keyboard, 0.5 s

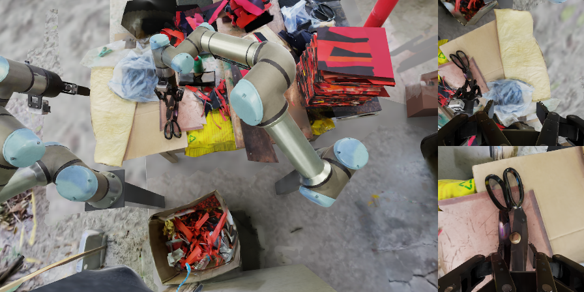R -240 1058 519, -1 91 -42, -99 3 10, 43. L -488 728 412, 8 93 36, -98 0 21, 71. Camera 1043, -1 96 28, 100 1 0

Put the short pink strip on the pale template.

R> d12 r53 s3 i3 q4 z12
